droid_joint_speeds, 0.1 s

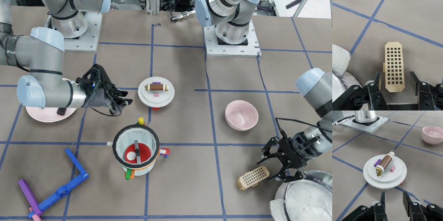R joints 88 -71 111 -99 -49 -135, 429 -80 111, -37 67 -64, 87 49 1, 33. L joints -66 -120 -102 -48 60 -272, 663 372 65, 21 -45 -87, -90 -43 0, 52. Camera 876 14 801, -50 5 -86, 1 100 5

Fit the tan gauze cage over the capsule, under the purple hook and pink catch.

[0.00, 0.00, 0.00, 0.00, 0.00, 0.00, 0.63, -0.04, -0.08, 0.00, 0.10, 0.00, -0.04, 0.42]
